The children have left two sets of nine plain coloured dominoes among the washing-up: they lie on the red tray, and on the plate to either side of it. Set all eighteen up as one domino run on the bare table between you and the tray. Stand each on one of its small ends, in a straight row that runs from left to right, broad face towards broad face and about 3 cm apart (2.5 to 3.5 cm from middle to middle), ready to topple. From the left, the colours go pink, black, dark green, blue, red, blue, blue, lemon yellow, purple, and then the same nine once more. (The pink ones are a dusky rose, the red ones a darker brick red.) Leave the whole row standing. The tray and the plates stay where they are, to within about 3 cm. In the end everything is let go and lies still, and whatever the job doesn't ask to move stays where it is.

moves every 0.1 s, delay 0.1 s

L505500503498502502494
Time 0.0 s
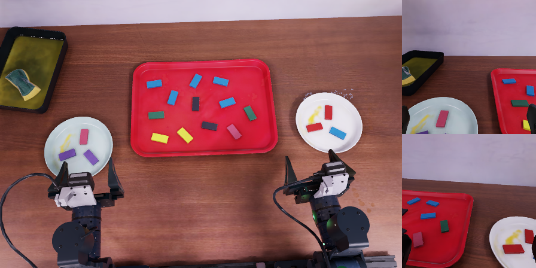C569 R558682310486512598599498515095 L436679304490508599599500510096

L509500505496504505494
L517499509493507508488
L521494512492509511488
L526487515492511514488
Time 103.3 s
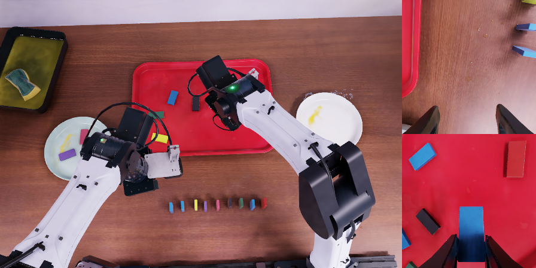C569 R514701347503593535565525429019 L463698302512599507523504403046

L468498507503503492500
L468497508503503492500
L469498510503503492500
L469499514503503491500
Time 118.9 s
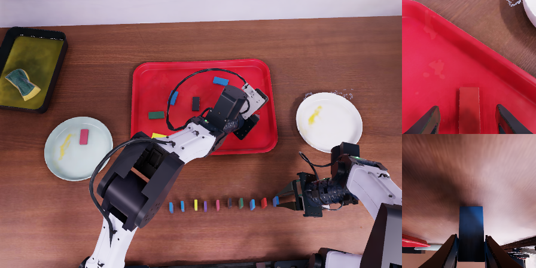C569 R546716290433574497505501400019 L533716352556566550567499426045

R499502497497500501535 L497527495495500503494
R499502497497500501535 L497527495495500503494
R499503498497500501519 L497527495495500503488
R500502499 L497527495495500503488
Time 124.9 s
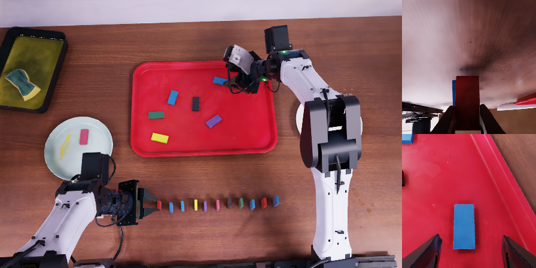C569 R517718379432569525530496595046 L471714285569572507496494600019

R491496501501497503500 L500499498
R492497501500497502500
R495497501
R498497500
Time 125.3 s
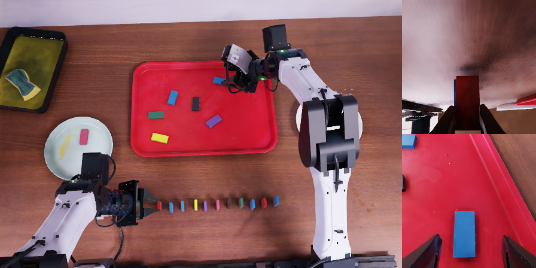C569 R515717380430568524528495596046 L471714285569572506495496600019

hold
hold
hold
hold
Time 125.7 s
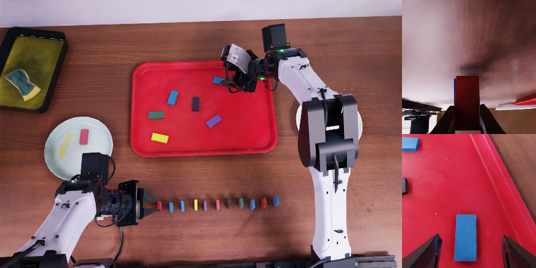C569 R515717379430567523528496596046 L471714285569572506494497600019

hold
R500508499499501500500 L500502498
R499516497497500500500 L501504497498500500500
R499521495496500499500 L501505496497500500500
R500524494495500499500 L501506495496500500500
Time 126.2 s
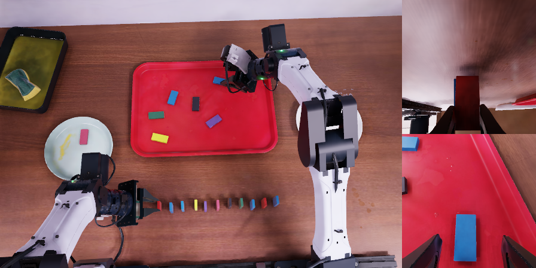C569 R515720379430568521527498596046 L471714285569572506494498600019

R500516496497500499500 L501506495496501500500
R500509497 L501505495497501500500
R500505498 L501504497
R500505498 L501503497
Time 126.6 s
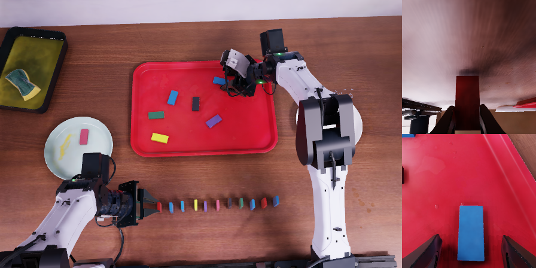C569 R515722378430569520527499596046 L471715284569572505493500600019

R500504498499500500494 L501503497499501500535
R500505498499500500494 L501503497499501500535
R500504498499500500488 L501503497499501500519
R500504498499500500488 L500503497
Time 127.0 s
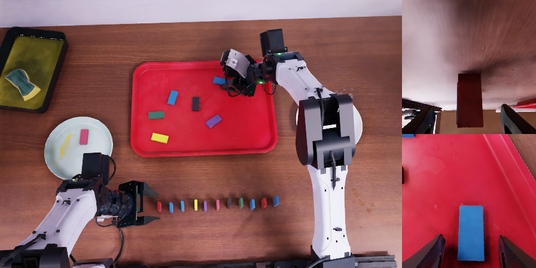C569 R515722378430569520527500596033 L471715284570572504493501600053

R500503498499501500488 L498499498502499500500
R500502499500501500488 L497495498506498500500
R499491500501500500488 L495489498512497501500
R499479502503500500488 L494485498517497501500
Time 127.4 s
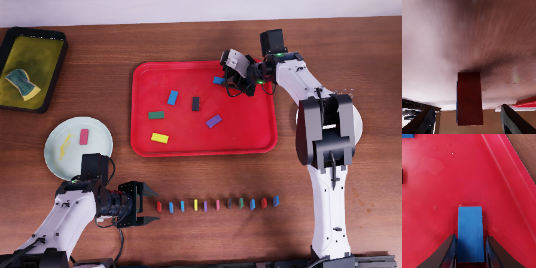C569 R515722379430568521527499596019 L470713284569571512492492599053

R500473501504501500490 L497483499517504503500
R501468500505501500494 L501482498514512505500
R504459494501505501494 L505485499514518507494
R506450491497508502494 L507483507518521509494
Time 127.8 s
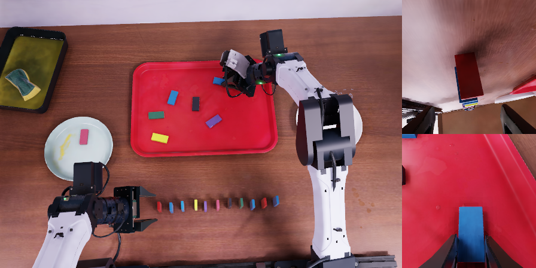C569 R515720376430568520528500596019 L471708283568572513502480598049

R511447485492513503504 L509485509520522509495
R515449480488517504500 L509488508520521509500
R519456476484520504500 L508491507519521509500
R521462474482521504500 L508491507519521510500
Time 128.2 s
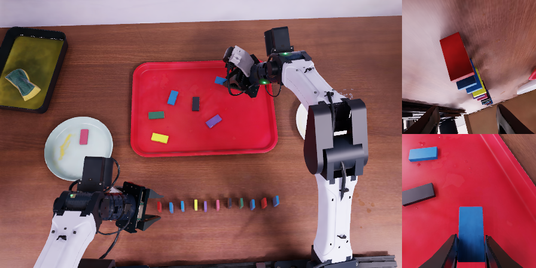C569 R516710370430568520537511592019 L474706283567574510522467592046

R524467474481522504500 L508491509520522510500
R527470474481523503500 L507492509520522509500
R527472473481523503500 L507493510520522509500
R526474473482523503500 L507494509519522508500
